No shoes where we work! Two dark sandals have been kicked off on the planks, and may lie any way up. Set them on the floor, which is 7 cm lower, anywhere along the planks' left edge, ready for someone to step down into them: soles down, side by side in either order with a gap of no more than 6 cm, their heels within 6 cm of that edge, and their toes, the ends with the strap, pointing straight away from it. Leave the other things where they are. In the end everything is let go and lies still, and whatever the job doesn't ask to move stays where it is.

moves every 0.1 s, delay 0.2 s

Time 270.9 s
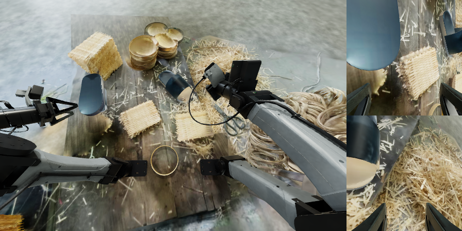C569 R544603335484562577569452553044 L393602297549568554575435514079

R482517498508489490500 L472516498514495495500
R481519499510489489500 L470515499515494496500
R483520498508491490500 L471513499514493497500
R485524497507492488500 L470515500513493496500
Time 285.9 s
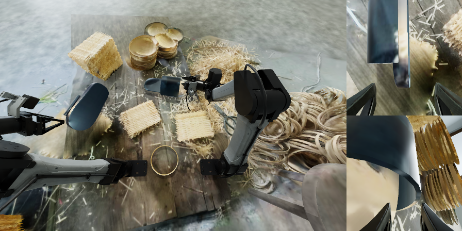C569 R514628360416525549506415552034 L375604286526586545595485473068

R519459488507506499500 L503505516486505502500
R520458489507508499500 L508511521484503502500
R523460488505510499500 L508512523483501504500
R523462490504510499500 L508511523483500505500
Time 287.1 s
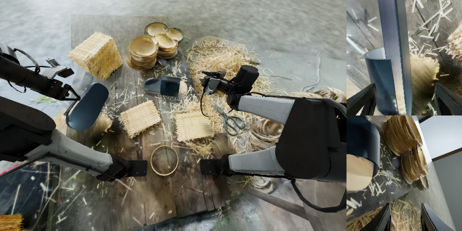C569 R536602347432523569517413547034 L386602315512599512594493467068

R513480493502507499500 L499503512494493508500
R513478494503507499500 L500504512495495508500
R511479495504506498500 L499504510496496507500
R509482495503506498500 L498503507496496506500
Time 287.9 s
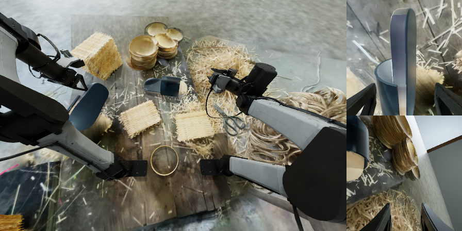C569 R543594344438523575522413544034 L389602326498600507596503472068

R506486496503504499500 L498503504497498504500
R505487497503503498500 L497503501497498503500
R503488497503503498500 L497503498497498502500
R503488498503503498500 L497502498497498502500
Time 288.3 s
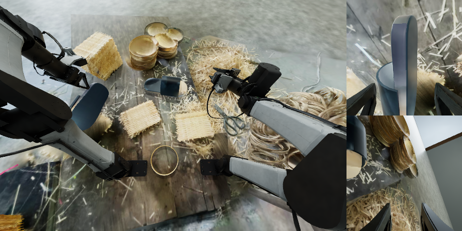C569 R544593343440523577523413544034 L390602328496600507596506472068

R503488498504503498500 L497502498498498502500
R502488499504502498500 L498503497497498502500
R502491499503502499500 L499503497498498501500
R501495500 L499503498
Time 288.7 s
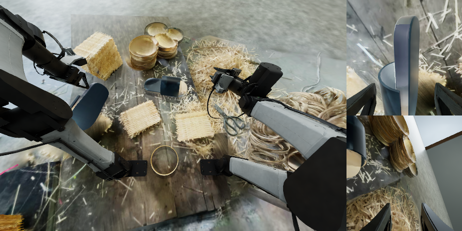C569 R545592342441523577523413543034 L389602329495600506596507472068

L500503498
L500503498
L501503498
L501503498
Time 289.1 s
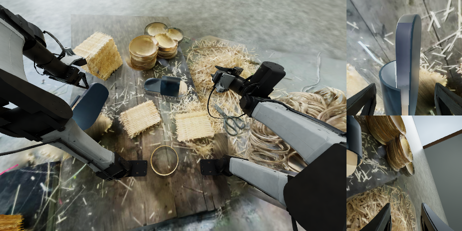C569 R545590342442522579523412541034 L388602328493600506596508474068

L501503498
L501503498
L501501499
hold
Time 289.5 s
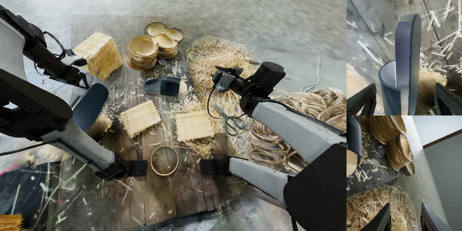C569 R545590342443522579523412541034 L389603328494600505596508474068

hold
L496511496496500497500
L491522492493501495500
L491529493492501494500
L492527494494501495500
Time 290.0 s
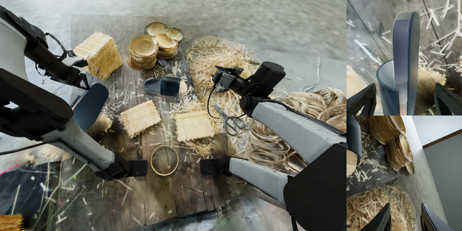C569 R545590342443522579523412541034 L389605327495600502596505473068

L494515495497501496500
L496512497
L496513498
L497511497
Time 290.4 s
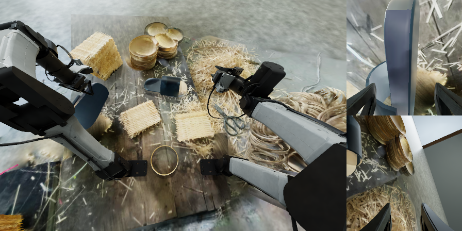C569 R545590342443522579523412541034 L388613326500600494596498473068

L497508497
L496506499
L496505499
L496501499
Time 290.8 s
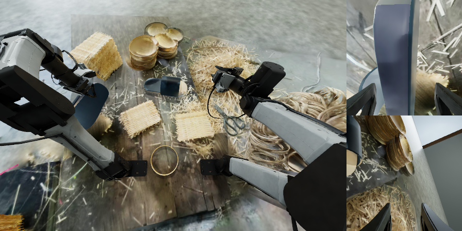C569 R545590342443522579523412541034 L388618325501600492596496472068

L496500498
L496501499
L496502499
L496499499503500500500
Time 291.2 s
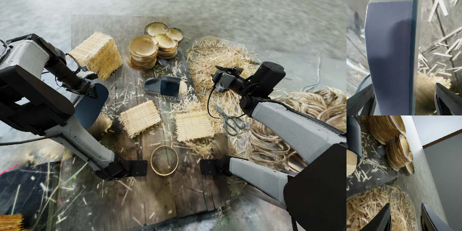C569 R545590342443522579523412541034 L388622325502600491596496473068

L496495499503500500500
L496493500503500500500
L496492501504500501500
L495492500504500501500
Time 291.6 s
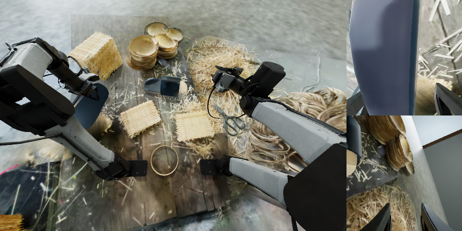C569 R545590342443522579523412541034 L388624324502600491596495473068

L496492500504500500500
L496490500503500500500
L498490501503500501500
L499491503503500501500
L499492502
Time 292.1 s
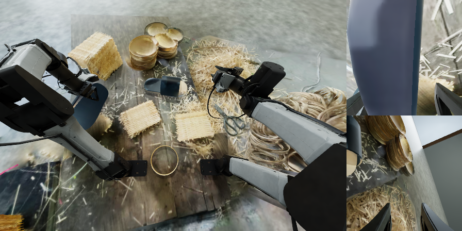C569 R545590342443522579523412541034 L388624324502600491596495473068

L500496502
L499498501
L499499501
L499499502
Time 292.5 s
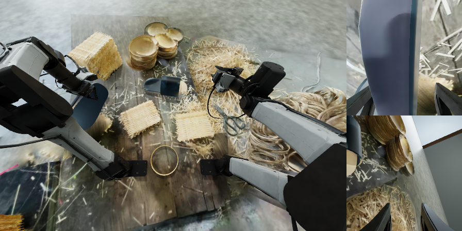C569 R545590342443522579523412541034 L387622324502600493596496473068

L499499502
L499499502
L499499502
hold
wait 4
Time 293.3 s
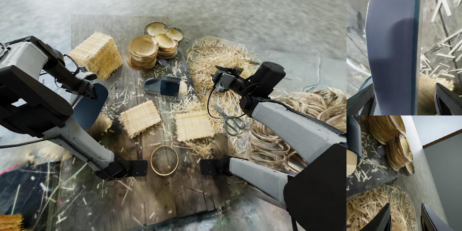C569 R545590342443522579523412541034 L387622325501600494596497473068

L500501500500500500460
L500501500500500500460
L500501499500500500460
L500501499500500500471
L500501499499500500481
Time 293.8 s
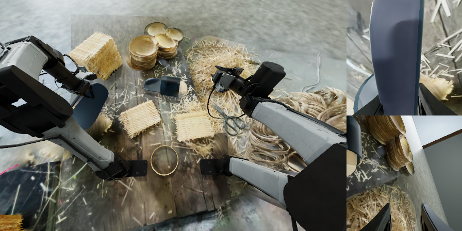C569 R545590342443522579523412541034 L387622325502600494596497473025

L500501499499500500482
L500501499499500501483
L499501499500500501483
L500490498
L500478497
L499463496502501501490
L497455496505501503490
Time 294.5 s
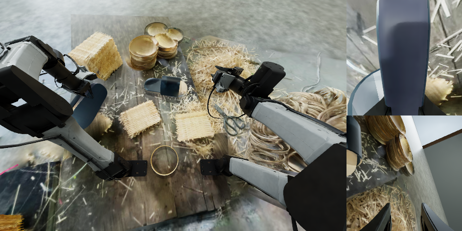C569 R545590342443522579523412541034 L388621324502600494596496473018

L496459494511504504490
L496461493517506506490
L499465489520509505490
L504473484518510503490
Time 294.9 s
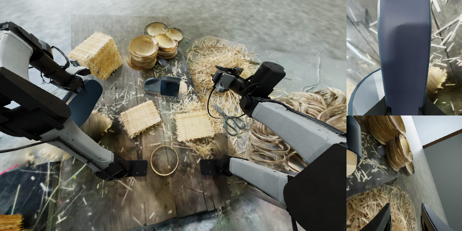C569 R545590342443522579523412541034 L387610323500600499596500471018

L503481482517511502490
L502485482517512502490
L499489484516512502490
L499491487514512502490
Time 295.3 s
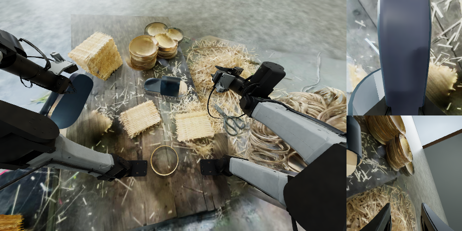C569 R545590342443522579523412541034 L384600318492597522593515466018

L500495490512511501490
L504499494508509499490
L504500496507508499490
L502500498508507499490
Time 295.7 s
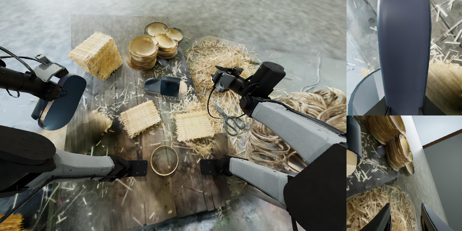C569 R545590342443522579523412541034 L381597314490592537589525462018

L500499496508506500490
L500498496508506500490
L501498496508506500490
L502498498508506500490
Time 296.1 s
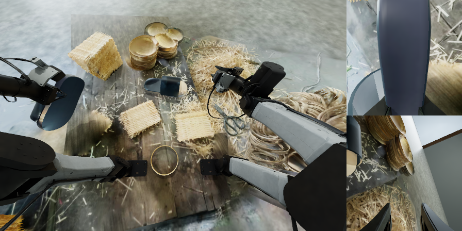C569 R545590342443522579523412541034 L379596312491590543587528460018

L504499499506505499490
L506500501504504499490
L507500501503503499490
L506500501502503499490
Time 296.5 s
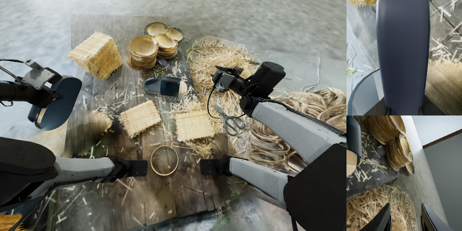C569 R545590342443522579523412541034 L378596311491587548586532459018

L506500501502502499490
L505500501502502499490
L505500501
L503500501
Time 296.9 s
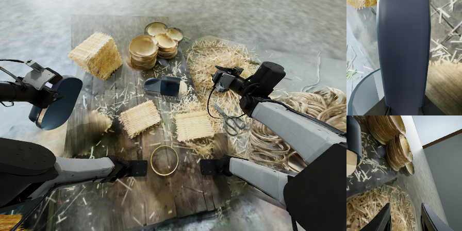C569 R545590342443522579523412541034 L379596311491587549585532459018

hold
hold
hold
hold
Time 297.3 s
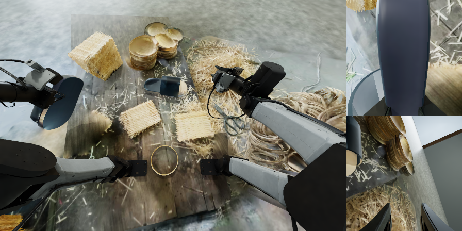C569 R545590342443522579523412541034 L380596311493586551585532458018

L496500503
L485502510502502502490
L468505521505505505490
L449510532508507508490
L433517539509510511490
L423522542510512514490
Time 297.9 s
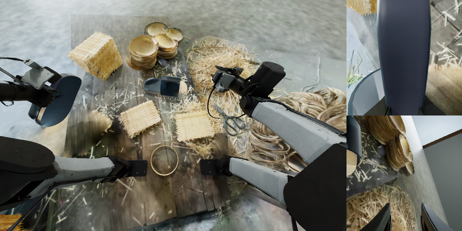C569 R545590342443522579523412541034 L374596315490583555582538458018

L416528541511514518490
L414535537511515520490
L415542531511516521490
L419548524510516523490
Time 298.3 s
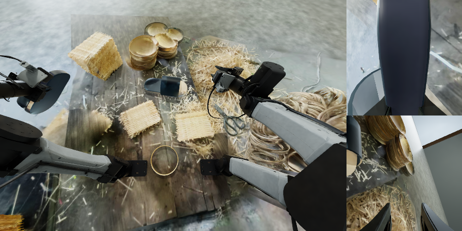C569 R545590342443522579523412541034 L347604328482573566570557456018

L426551517509516524490
L436552510507515523490
L447549505506514522490
L458543501505512519490
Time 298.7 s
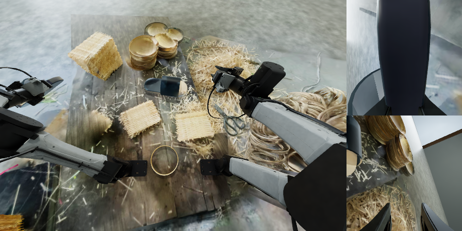C569 R545590342443522579523412541034 L320620335475559577546577456018

L470534500504510516490
L481522501503507511490
L490510503502505507490
L494503504502503504490
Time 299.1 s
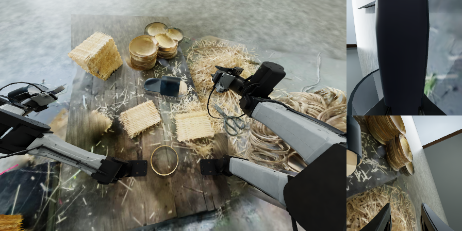C569 R545590342443522579523412541034 L306634334472550582526586457018

L495501504502502503490
L495503503
L495505503
L495505503
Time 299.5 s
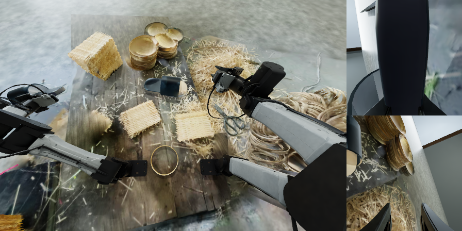C569 R545590342443522579523412541034 L305635334473548584521588457018

L497506501
L499506500
L499503500
hold
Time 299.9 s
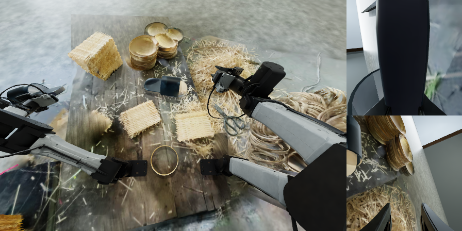C569 R545590342443522579523412541034 L305635335473547584520588457018

hold
L499506500
L499513499
L500518499
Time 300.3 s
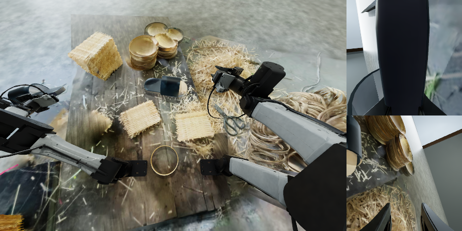C569 R545590342443522579523412541034 L304636335473547584520588458018

L501518498
L501513498
L501510498
L501511499
